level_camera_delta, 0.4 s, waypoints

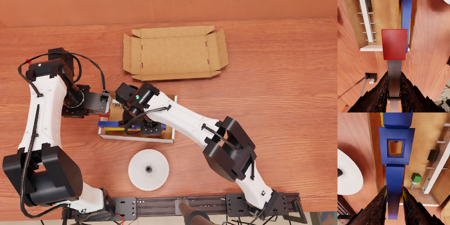R -62 804 228, 2 100 1, 0 -1 100, 26. L -279 732 260, 1 100 -2, -7 -2 -100, 20. Camera 885, -1 95 33, 100 1 0

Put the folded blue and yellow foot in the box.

R503505502500501500474 L500500500500500500487
